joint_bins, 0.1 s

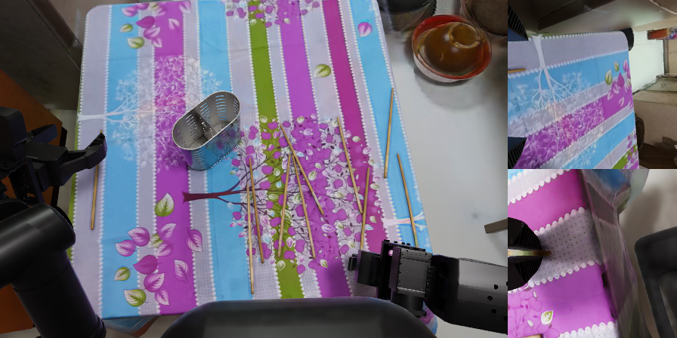R joints 25 -63 19 -149 67 -18 85, 174 -213 16, 17 -5 -98, 26 97 0, 5. L joints -1 8 15 -133 -34 71 -64, 469 319 117, 76 -25 -60, -29 -96 4, 94. Camera 151 10 769, 30 -3 -95, -9 -100 0

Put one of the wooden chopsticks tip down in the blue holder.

126 127 123 125 115 131 132 0 128 128 128 128 128 128 128 255
